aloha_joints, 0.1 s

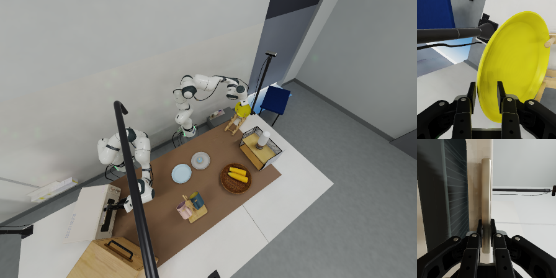R joints -95 -65 100 -122 -19 106 22, 467 -500 176, -26 -96 -7, -1 -6 100, 14. L joints 27 0 33 -117 34 135 22, 225 989 248, -19 51 -84, 29 -78 -55, 31. Camera 972 78 1283, -46 28 -84, 54 84 -2
[0.476, -0.004, 0.573, -2.044, 0.587, 2.355, 0.377, 0.35, -1.666, -1.142, 1.752, -2.129, -0.340, 1.844, 0.378, 0.16]

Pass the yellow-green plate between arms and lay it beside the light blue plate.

[0.481, 0.019, 0.576, -2.026, 0.570, 2.363, 0.390, 0.00, -1.633, -1.113, 1.743, -2.172, -0.309, 1.802, 0.379, 0.00]
